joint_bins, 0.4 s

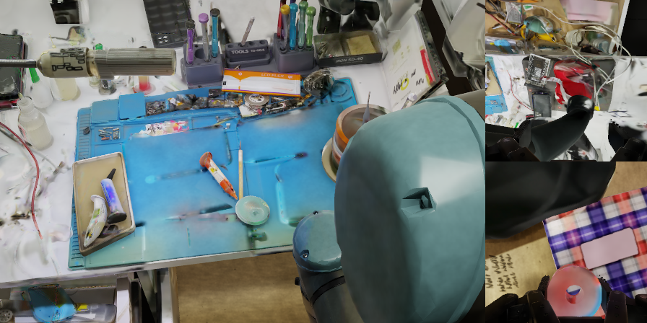R joints 97 -65 143 -165 -97 -63, 330 -156 -104, -5 -13 -99, -95 32 0, 56. L joints 110 -114 106 -110 -100 18, 371 522 416, 48 -1 -88, 1 100 -1, 87. Camera -7 -3 845, 59 -5 -80, -13 -99 -4

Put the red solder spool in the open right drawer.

127 135 134 116 129 138 135 128 128 128 128 128 128 254
